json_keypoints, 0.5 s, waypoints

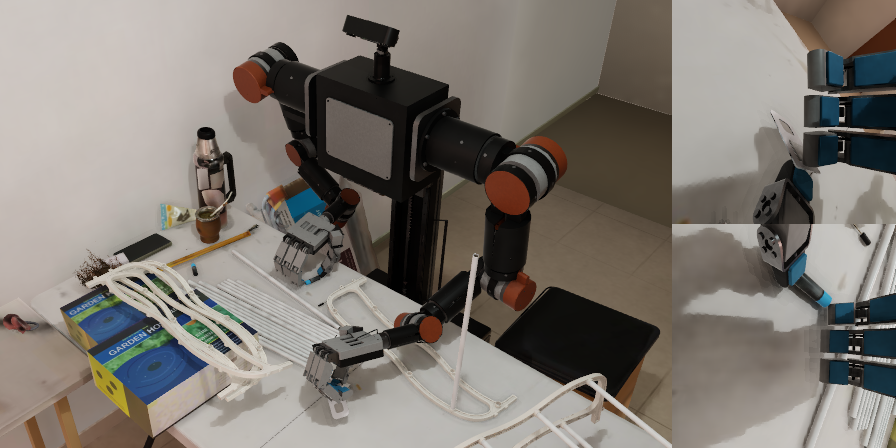R 191 -93 21, 6 -8 -100, -91 41 -8, 37, tips -99 -61 139, -105 -120 140, -71 -124 130, -45 -140 127. L 528 294 68, 33 28 -90, 93 7 36, 1, tips -99 76 128, -79 82 108, -53 97 105, -27 110 95. Camera 1417 1106 1380, -62 -55 -56, -67 75 0
{"right": {"points": [183.9, -83.6, 140.1, 216.5, -104.4, 23.0, 165.0, -81.1, 18.3], "thumb": [-98.7, -60.8, 138.9], "index": [-105.2, -120.2, 139.5], "middle": [-70.9, -123.6, 129.9], "ring": [-45.3, -140.0, 126.7]}, "left": {"points": [489.3, 260.4, 176.7, 538.3, 294.7, 72.1, 518.5, 293.1, 64.5], "thumb": [-99.4, 76.3, 127.9], "index": [-78.9, 82.2, 107.9], "middle": [-53.4, 96.8, 104.9], "ring": [-27.5, 109.8, 95.2]}}

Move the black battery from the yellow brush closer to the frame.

{"right": {"points": [183.9, -83.5, 140.3, 216.3, -104.0, 23.2, 165.7, -81.2, 18.5], "thumb": [-98.9, -61.1, 138.7], "index": [-105.3, -120.4, 139.6], "middle": [-71.2, -124.2, 130.2], "ring": [-45.0, -139.5, 126.4]}, "left": {"points": [559.3, 262.4, 147.7, 602.5, 305.0, 43.5, 582.4, 301.4, 36.0], "thumb": [-99.7, 76.5, 127.7], "index": [-78.7, 81.9, 107.5], "middle": [-53.2, 96.4, 104.4], "ring": [-27.3, 109.4, 94.5]}}
